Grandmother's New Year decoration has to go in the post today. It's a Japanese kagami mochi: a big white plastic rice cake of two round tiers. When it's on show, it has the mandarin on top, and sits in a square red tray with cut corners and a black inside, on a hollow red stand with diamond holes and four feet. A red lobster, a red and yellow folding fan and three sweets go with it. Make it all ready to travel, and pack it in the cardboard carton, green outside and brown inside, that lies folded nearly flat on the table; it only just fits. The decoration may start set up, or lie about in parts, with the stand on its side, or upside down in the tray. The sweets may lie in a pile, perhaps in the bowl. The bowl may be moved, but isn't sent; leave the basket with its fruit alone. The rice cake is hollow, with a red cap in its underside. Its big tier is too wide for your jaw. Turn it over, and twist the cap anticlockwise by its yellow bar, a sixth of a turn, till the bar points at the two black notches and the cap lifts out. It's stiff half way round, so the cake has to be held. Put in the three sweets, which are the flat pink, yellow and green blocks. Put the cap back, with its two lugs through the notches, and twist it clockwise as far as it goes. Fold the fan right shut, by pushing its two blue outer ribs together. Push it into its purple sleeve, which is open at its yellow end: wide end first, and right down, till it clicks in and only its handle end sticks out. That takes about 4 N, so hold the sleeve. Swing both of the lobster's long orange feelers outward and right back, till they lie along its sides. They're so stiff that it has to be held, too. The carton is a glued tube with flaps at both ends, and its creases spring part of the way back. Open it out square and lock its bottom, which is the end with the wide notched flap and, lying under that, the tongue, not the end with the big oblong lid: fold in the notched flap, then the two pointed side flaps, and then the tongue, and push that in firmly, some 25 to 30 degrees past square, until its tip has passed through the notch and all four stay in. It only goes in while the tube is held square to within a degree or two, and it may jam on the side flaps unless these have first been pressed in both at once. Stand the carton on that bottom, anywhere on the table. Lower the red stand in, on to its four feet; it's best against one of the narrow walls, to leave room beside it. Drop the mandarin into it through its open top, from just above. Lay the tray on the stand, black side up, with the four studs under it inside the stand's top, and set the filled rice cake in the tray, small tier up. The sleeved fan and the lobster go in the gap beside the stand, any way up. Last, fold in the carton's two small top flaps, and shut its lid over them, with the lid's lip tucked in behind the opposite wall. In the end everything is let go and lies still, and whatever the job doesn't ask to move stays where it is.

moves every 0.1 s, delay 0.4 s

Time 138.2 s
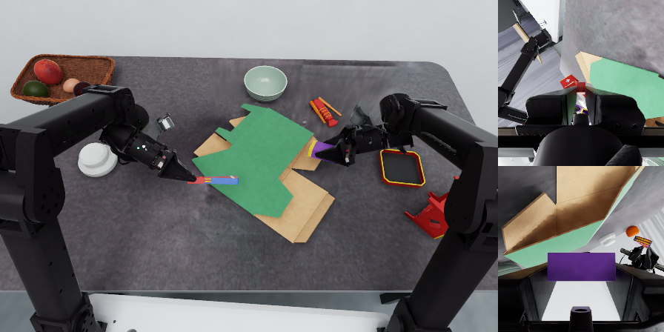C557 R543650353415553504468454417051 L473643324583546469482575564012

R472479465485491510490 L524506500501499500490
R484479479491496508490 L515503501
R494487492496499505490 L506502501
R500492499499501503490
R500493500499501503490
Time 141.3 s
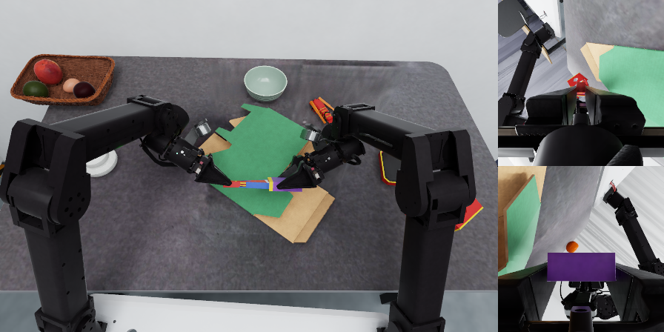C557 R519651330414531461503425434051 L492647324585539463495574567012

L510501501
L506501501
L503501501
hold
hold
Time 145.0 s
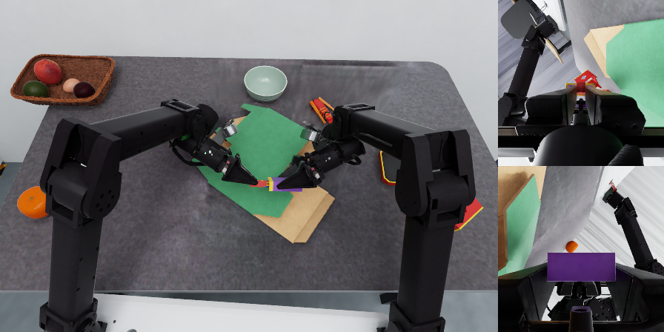C557 R519651330413531461503425434051 L507649326585532459504574567012

L502497499
L501497499
L501497499
R508497503 L501498499
R516495506 L501498499
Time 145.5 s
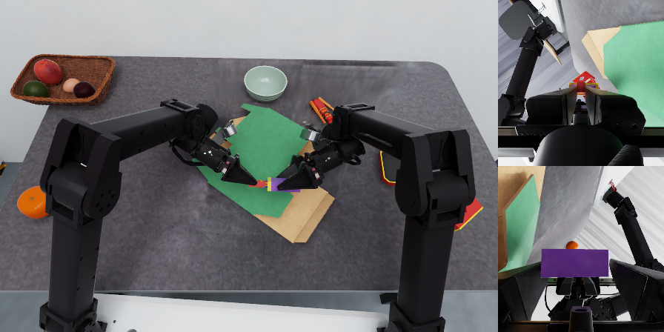C557 R519651330413531461503425434069 L506650326585534459503574568012

R521494508 L487493503501498499490
R522495506 L472489507503496499490
R525497516506501500500 L458486510507494499490
R530499527514503500500 L453487512510492500490
R540504540517508497495 L447494514517490505490
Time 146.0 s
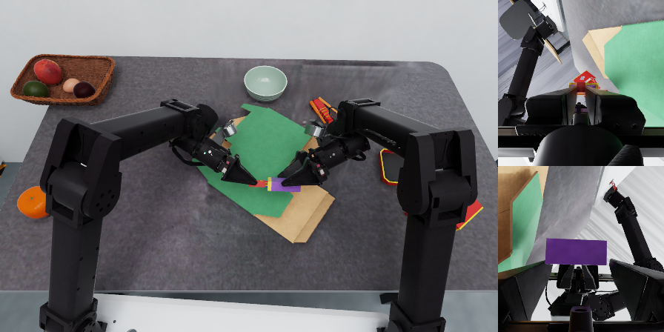C557 R522649332413532462502426433069 L506649326585533459504574567012

R547508546516511496495 L443501516522487509490
R556517551510517494484 L438516528527481517490
R562524552504521493487 L438528537528477523490
R557532549498525494487 L437536552526467527490
R548536545495526495493 L436536563524459528490
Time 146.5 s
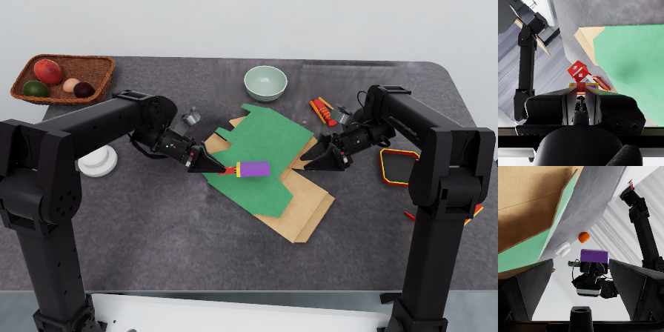C557 R537647345412539474495438421066 L486643331589539477493563577012

R515535531495520498500 L436529569522450523490
R486532519496513500500 L437521569522446517490
R481517510498506500500 L444514556520448508490
R492503508 L451509543519453502490
R503498505 L462509523516462499490
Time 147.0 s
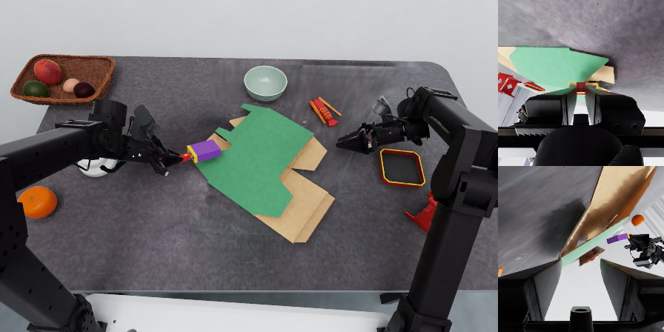C557 R563659367413549508462443427046 L459658348565568534440519578012

R504500502 L468509511514469498490
R501501501 L478508500511479498490
L484506495508486499490
L490504498506492499490
L492504502505495500490
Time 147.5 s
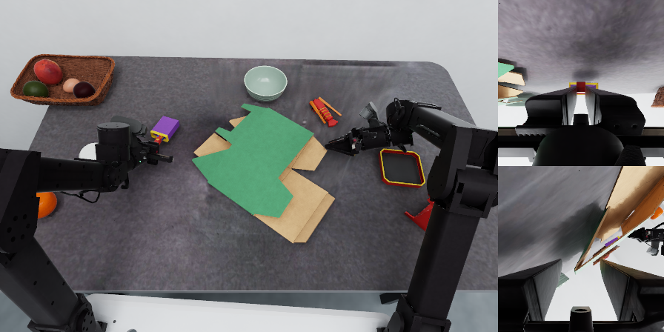C557 R559665370414549513456441432046 L441670365518561578403497525012

L493503504504496501490
L493503504503496501490
L493503503503496501490
L493504501502496501490
L492503500501496501490
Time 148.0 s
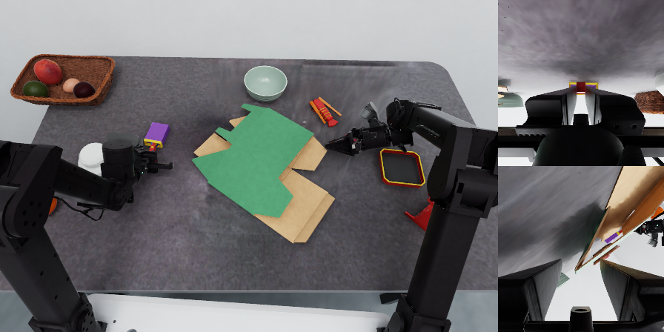C557 R559666371414549513456441432046 L438676363510556582401498513012

L492503499500496501490
L492502499500496501524
L492502499500496501524
L493502499500496501518
L493501499501496501500
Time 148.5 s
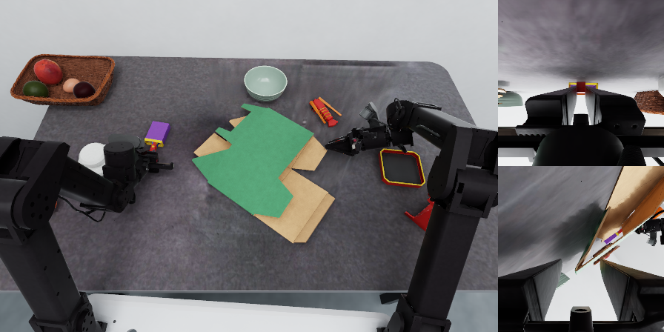C557 R559666370414549513456441432046 L438677364510553584401498513012

L494500500501496501500
L496499501
L498498501
hold
hold
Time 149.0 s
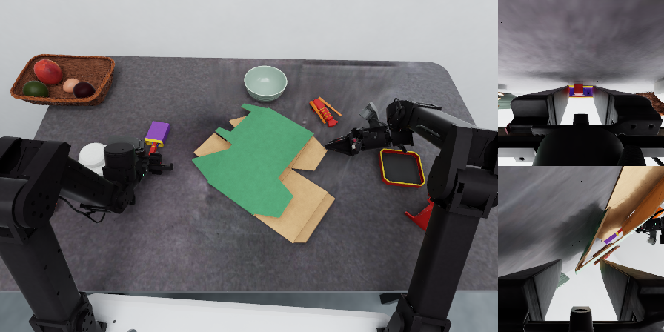C557 R559666370414549513456441432046 L437678364508554584401497511034

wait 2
R492502501
R484505501
R476508501500500500492
R472510502501500501492
R473510503501500500490
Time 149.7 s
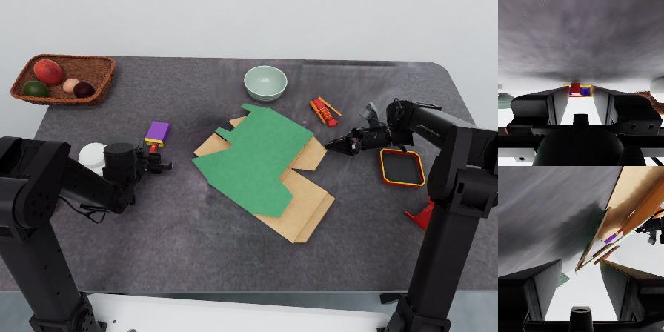C557 R559666370414549513456441433046 L436678364506554584400497509034

R475510504501500500493
R478509504
R481508503
R485507503
R488507502
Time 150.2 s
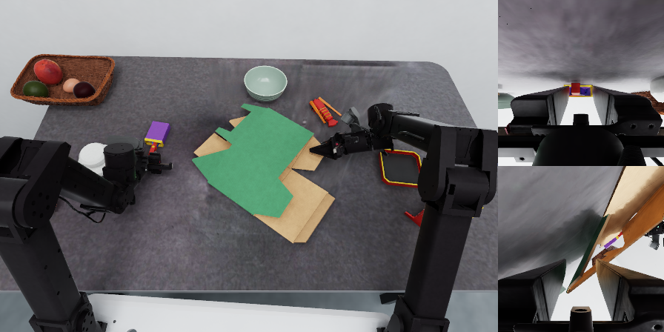C557 R547671370414549512456440433034 L436678364506554584400497509034

R491505502
R493505501
R495503499500500500485
R497501498499500500485
R496496496499500499482
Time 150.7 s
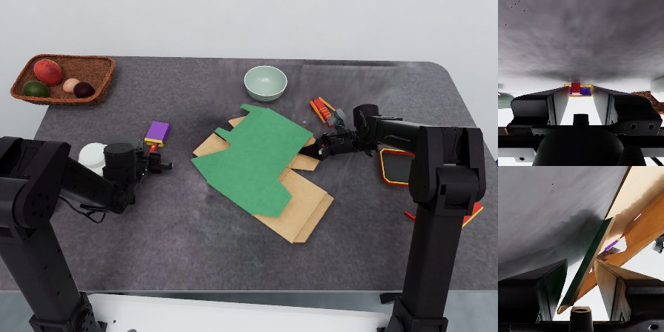C557 R540673371414549513456441432032 L436678364506553584400497509034

R494491495499500498488
R494491494500501497485
R495495494500501496490
R495496494506501492494
R495498494513500487500
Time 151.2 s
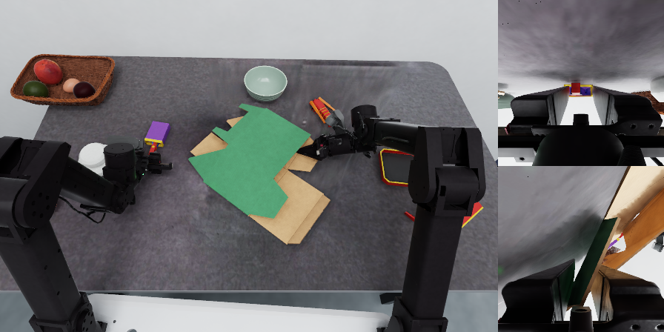C557 R538672370414549512456439433013 L436678364506553584400497509034

R494498496518498484500
R494499497520496484500
R494501498521493485497
R494501500520489486497
R492503502519484488497
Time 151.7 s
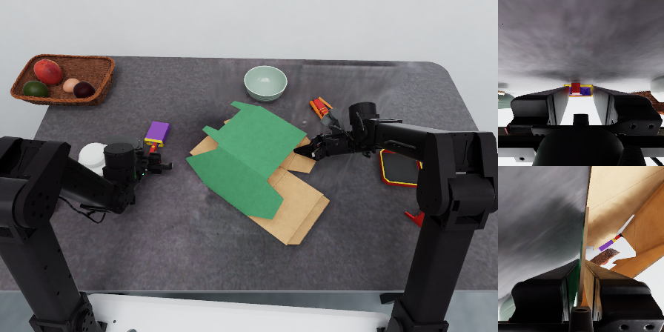C557 R535667366418554517452448429004 L436678364506553584400497509034

R491504502517480489497
R488505501515475491497 L504485491498504500500
R486506500513472493497 L508468483497507501500
R484507497511471495497 L524459477492519503500
R484507495509471496497 L538462474487530506500
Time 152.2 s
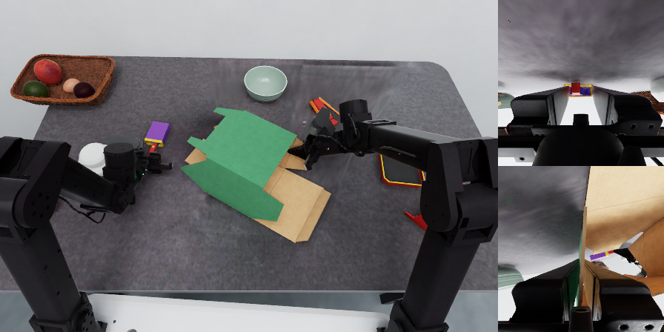C557 R529663364424562519462480410003 L436678364506553584400497509034

R487507493507475497497 L554462467484543507521
R489507492505479497497 L562461460484551508521
R493507493503485498497 L564461451487556506528
R495507494502490498498 L562462445491557503519
R498506496501494499498 L553472447495552500513
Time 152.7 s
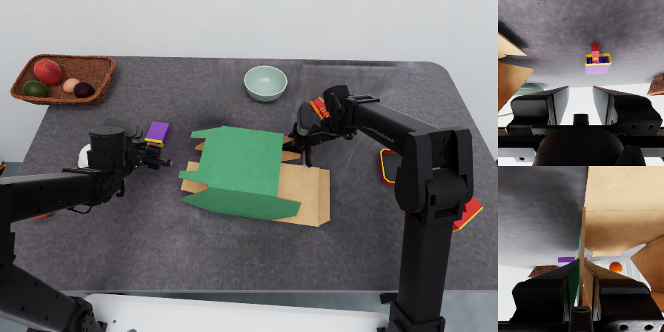C557 R522663365423564499497496400003 L445659357525560576406495534039

R500507498501497499498 L547481452499548498500
R500507498 L533508464501536497500
R500506498 L523527473502526497500
R500507498 L511522486501513498500
R501507499 L506506495501506498500
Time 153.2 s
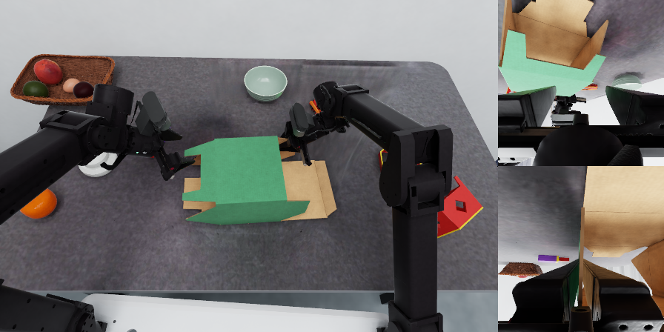C557 R518663363424564489514500401003 L469639339566569529461498592074

R501506499 L503497499501503497500
R501505499 L503497498500502498500
R501505499 L502498498
R501505499 L502498498
R501505499 L502498498
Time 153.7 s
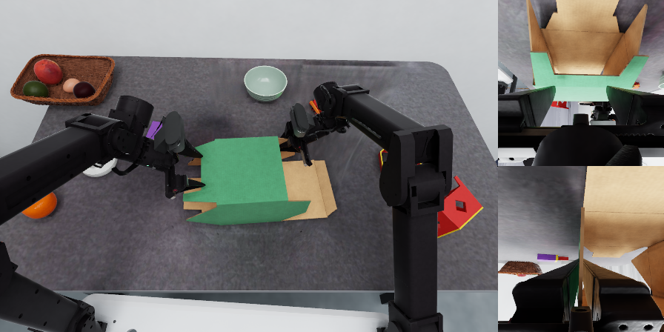C557 R519663363424564489515501401003 L476646331573568511488497599075

R501504499
R501504499
R501505499
R501505499
R501505499
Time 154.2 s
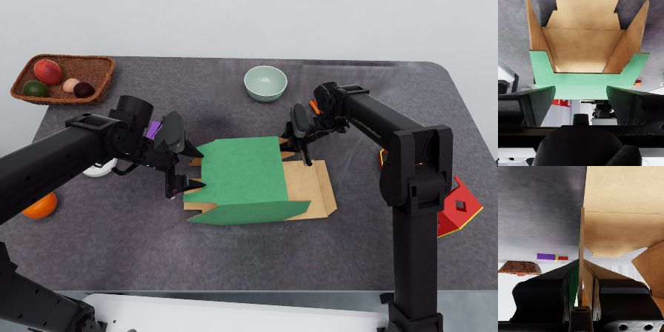C557 R519663363423563489515501401003 L476645331574567510489497599075

R501505499
R501504499 L499507505500502500500
R500503499 L499515509500505500500
R500502499500500499498 L500521507500504500500
R500501500500500500498 L501521503
L506519502
L510520502
L513516502
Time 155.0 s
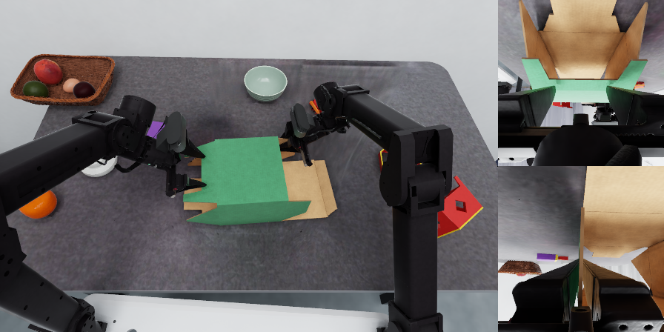C557 R519663363423563489515501401003 L476649333574567506493498600075

L514512502
L510509501
L506505499
L488499503
L472495507
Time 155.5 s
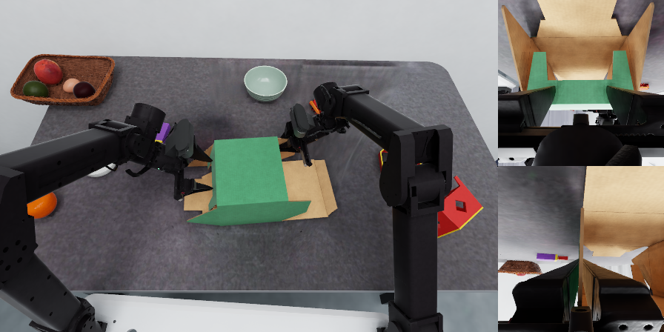C557 R518663363423563489515501401003 L480655334575566506495497600075

L466500523
L470509537
L485521534
L494526526500501498500
L503529515500501497500
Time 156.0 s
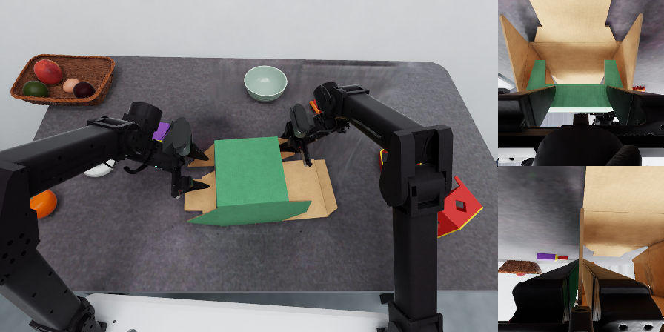C557 R518663363423563489515502401003 L475655337575566507494497600075

L504531509501500497500
L504520503
L504510499
L504501484
L503500470
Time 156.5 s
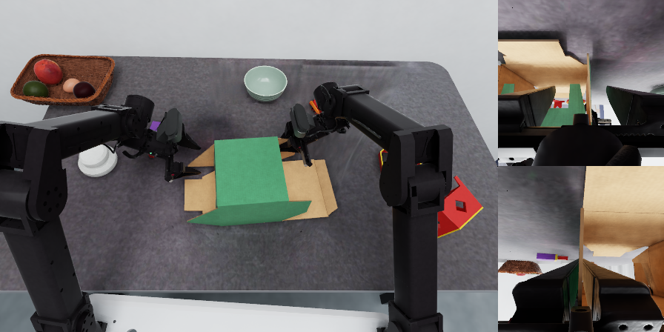C557 R518663363423563489515502401003 L470666351576565506494498600075

L509499468
L515500474
L522501481
L527500485
L524500491
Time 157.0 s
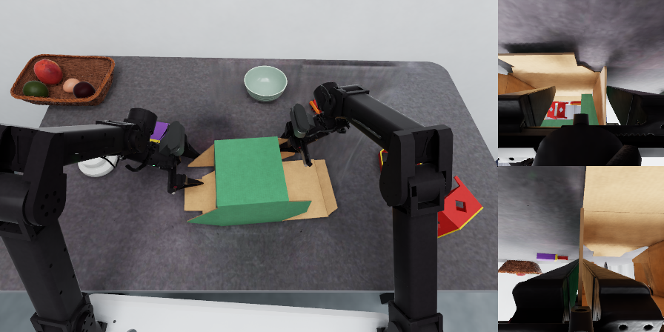C557 R518663363423563489516501401003 L472669344576564506495496600075

L521499496
L516498497499501497500
L510498497499501497500
L491489493499502497500
L476479490500502498500
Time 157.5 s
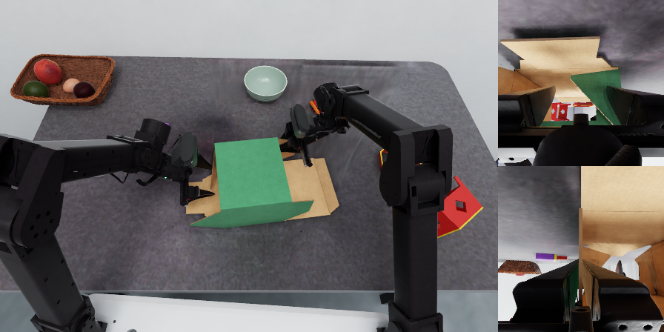C557 R518663363423563488516501401003 L480670338575566508492497600075

L470474477
L473477465
L489489453
L499498451
L504511463499500499500
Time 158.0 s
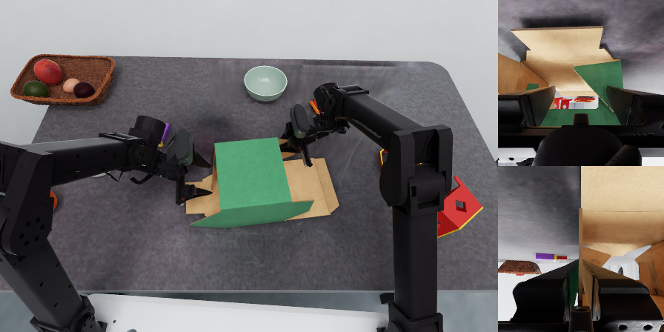C557 R518663363423563488516501401003 L476664336577564508493496600075

L504519478500499498500
L503526491
L504527498500499497500
L503518503
L502507504
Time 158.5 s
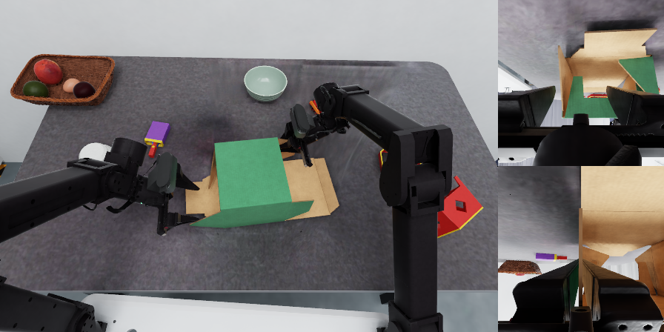C557 R518663363423563488516501401003 L473662316577563506495497600075

L500499518
L497498531500499498500
L496498538500499497500
L496499537
L504499529502500498500
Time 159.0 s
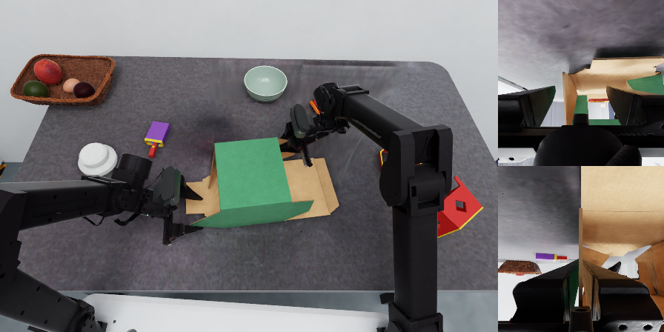C557 R518663363423563488516501401003 L474670316579561506495497600075

L511500520502499498500
L522500511
L528499508
L526499505
L522499503
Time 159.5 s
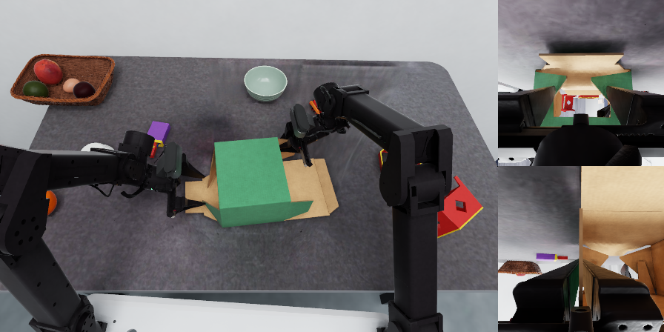C557 R518663363423563488515501401003 L475670331581558506494497600075

L513499502
L508499501
L489499499500501497495
L473499497501501495495
L454503497501501493482
